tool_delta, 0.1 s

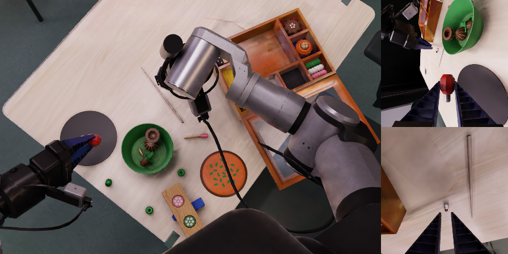R -33 1062 425, -12 97 23, -91 -1 -41, 19. L -221 1019 248, 67 44 59, -18 88 -45, 26. Camera 1105, 0 96 27, 100 0 0

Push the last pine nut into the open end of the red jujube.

R498500499500500500499 L500509498498500499474
